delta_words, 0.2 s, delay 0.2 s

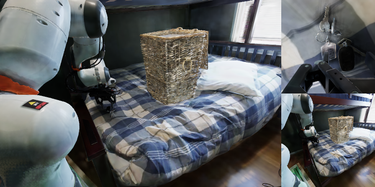R -281 514 818, 0 100 1, -100 0 4, 67. Camera 573, -4 46 89, 100 10 0

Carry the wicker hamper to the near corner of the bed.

R right 35 up 102 near 16 tipaway 4 cw 8 tipright 2 open 13
